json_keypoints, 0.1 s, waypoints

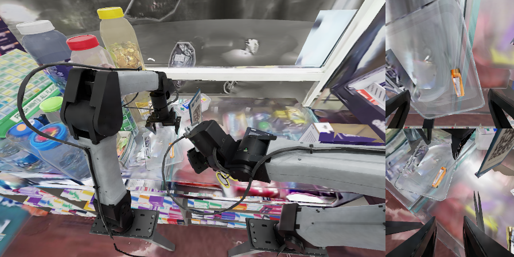R 196 28 146, 56 46 -69, 64 -77 1, 35. L 341 173 85, -9 -1 -100, 5 -100 0, 97. Camera -81 -4 559, 68 9 -72, 8 -100 -4
{"right": {"points": [128.3, -26.8, 229.0, 178.4, 49.0, 146.0, 213.4, 7.0, 146.8]}, "left": {"points": [351.0, 173.6, 204.6, 343.6, 114.6, 85.1, 337.7, 231.1, 84.9]}}

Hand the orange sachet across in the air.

{"right": {"points": [128.6, -27.9, 228.3, 178.5, 48.4, 145.6, 213.4, 6.1, 145.8]}, "left": {"points": [344.6, 174.0, 209.6, 339.5, 113.9, 90.3, 326.8, 231.1, 90.0]}}
